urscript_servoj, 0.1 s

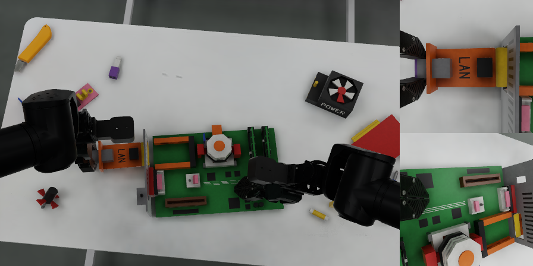R joints -59 -41 102 -92 -35 18 24, 361 -36 31, 0 57 -82, 100 0 0, 0. L joints -75 54 -112 -95 27 46 -36, 402 326 35, -1 0 -100, -98 -17 0, 28. Camera 128 38 1158, 31 3 -95, 10 -99 0
servoj([-1.0320, -0.7166, 1.7723, -1.6053, -0.6076, 0.3219, 0.4214]) # right
rq_move(255) # right
servoj([-1.3077, 0.9353, -1.9556, -1.6610, 0.4628, 0.8041, -0.6218]) # left
rq_move(186) # left

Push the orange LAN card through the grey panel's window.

servoj([-1.0218, -0.7169, 1.7874, -1.5994, -0.6019, 0.3351, 0.4200]) # right
servoj([-1.3041, 0.9152, -1.9483, -1.6641, 0.4724, 0.8223, -0.6153]) # left
rq_move(216) # left
